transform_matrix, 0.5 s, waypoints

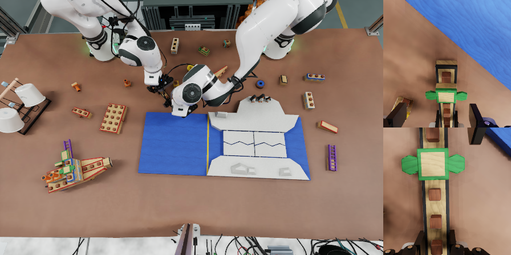R 277 -164 15, 1 0 -100, 65 -76 0, 32. L 355 -86 64, -40 -31 -87, 64 -77 -2, 80. Camera 826 30 936, -33 -2 -94, 0 100 -2
right matrix: 0.761 0.649 0.008 0.277 0.649 -0.761 0.003 -0.164 0.008 0.003 -1.000 0.015; gripper: 0.032
left matrix: 0.659 0.640 -0.396 0.355 0.563 -0.768 -0.305 -0.086 -0.500 -0.022 -0.866 0.064; gripper: 0.080

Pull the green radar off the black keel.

right matrix: 0.762 0.648 0.005 0.278 0.648 -0.762 0.006 -0.164 0.008 -0.002 -1.000 0.015; gripper: 0.000
left matrix: 0.661 0.645 -0.383 0.346 0.561 -0.764 -0.318 -0.102 -0.498 -0.004 -0.867 0.032
